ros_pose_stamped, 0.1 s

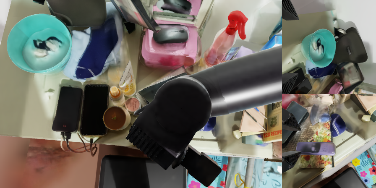R 263 -43 102, 29 -18 -94, -78 53 -34, 45. L 268 447 227, 76 -30 -58, -38 -93 0, 103. Camera 177 30 731, 24 2 -97, 9 -100 0
right_pose: {position: {x: 0.2628, y: -0.0430, z: 0.1019}, orientation: {x: -0.461, y: 0.870, z: -0.150, w: 0.085}}
right_gripper: {position: 0.0454}
left_pose: {position: {x: 0.2681, y: 0.4472, z: 0.2269}, orientation: {x: 0.872, y: -0.172, z: 0.451, w: 0.086}}
left_gripper: {position: 0.1030}

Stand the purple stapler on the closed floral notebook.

finished: true
